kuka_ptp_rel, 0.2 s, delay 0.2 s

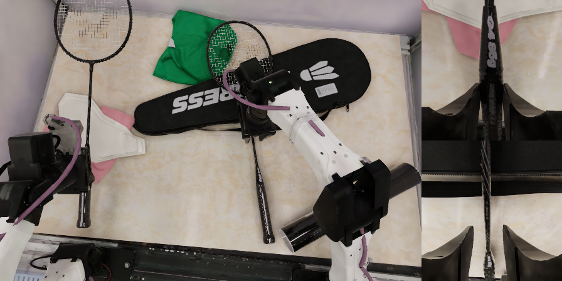R joints 31 133 115 -69 2 18, 367 -79 44, 4 1 -100, 22 -97 0, 32. L joints 9 60 44 -50 1 3, 206 338 100, 40 4 -92, 11 -99 0, 25. Camera 154 23 771, 25 2 -97, 10 -99 0

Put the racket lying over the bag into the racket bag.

R: PTP_REL {A1 -0.02, A2 -0.06, A3 -0.02, A4 -0.01, A5 0.00, A6 -0.02}
R: GRIP(32.2)
L: GRIP(0.0)
